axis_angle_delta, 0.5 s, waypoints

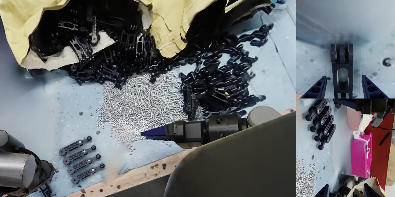R 298 -6 130, 28 91 -31, 9 29 95, 40. L 298 301 20, 0 1 -100, 27 -96 0, 41. Camera 126 56 998, 29 -11 -95, -36 -93 0

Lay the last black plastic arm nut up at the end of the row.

right position: 0.0 0.0 0.0; rotation: 0.87 -0.08 -0.48 0.1; gripper: 4.0
left position: 0.0 0.1 -0.3; gripper: 0.8
